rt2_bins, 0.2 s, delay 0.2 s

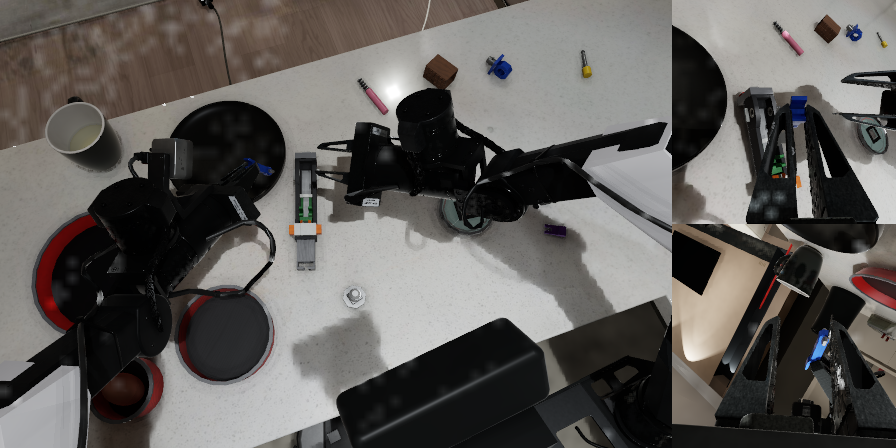R 451 -49 152, 64 61 -47, -77 48 -42, 27. L 467 48 173, 56 -75 -35, -56 -66 50, 8. Camera 186 51 718, 29 -13 -95, -41 -91 0

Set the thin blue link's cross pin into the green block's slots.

0 128 128 127 128 129 128 187 129 122 125 127 124 127 255
